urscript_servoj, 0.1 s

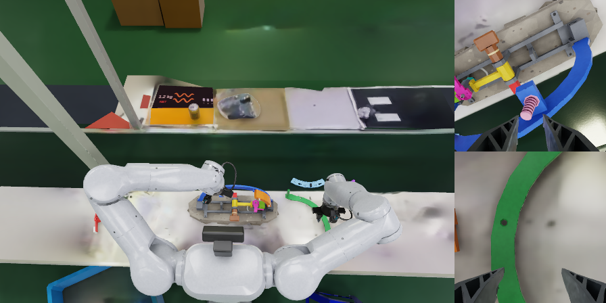R joints 33 -31 -84 -88 -59 -55 0, 278 -441 77, -25 2 -97, -2 100 2, 44. L joints -45 -59 33 -125 5 -29 -52, 331 37 292, 24 -10 -97, 45 90 2, 19. Camera -124 -32 1317, 53 4 -85, 3 -100 -2
servoj([0.5811, -0.5496, -1.4584, -1.5354, -1.0268, -0.9535, -0.0054]) # right
rq_move(118) # right
servoj([-0.7932, -1.0235, 0.5832, -2.1860, 0.0797, -0.4979, -0.9076]) # left
rq_move(195) # left

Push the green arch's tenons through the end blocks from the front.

servoj([0.5935, -0.5917, -1.5084, -1.5260, -1.0228, -0.9290, -0.0444]) # right
rq_move(116) # right
rq_move(197) # left
